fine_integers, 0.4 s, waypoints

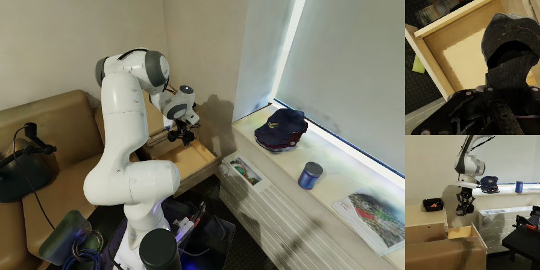R 560 181 24, 3 22 -98, 84 53 15, 26. Camera -252 -319 938, 66 29 -70, 40 -92 0
56030,18110,2443,-14604,-26792,-3178,2613

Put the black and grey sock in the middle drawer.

55620,18671,-11990,-12315,-27739,-3699,40
